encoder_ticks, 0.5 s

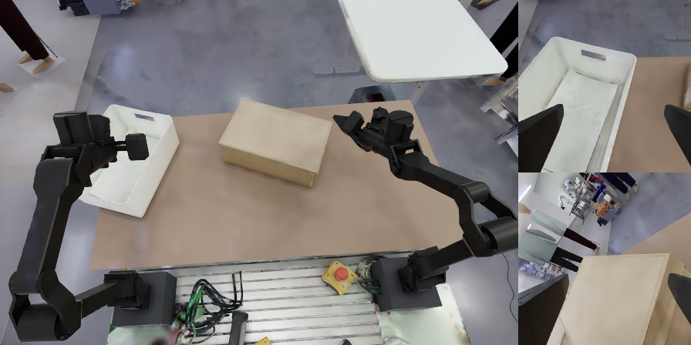R joints 12 89 49 23 -23 49, 434 -234 197, 78 56 -28, 13 -59 -80, 83. L joints -1 69 73 -44 0 -1, 348 384 287, 77 -2 -64, -2 -100 1, 86. Camera -116 34 902, 49 -1 -87, -6 -100 -2
2180,3062,2602,2305,1784,2604,83,2036,2834,2880,1545,2051,2041,86

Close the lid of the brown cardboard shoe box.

done
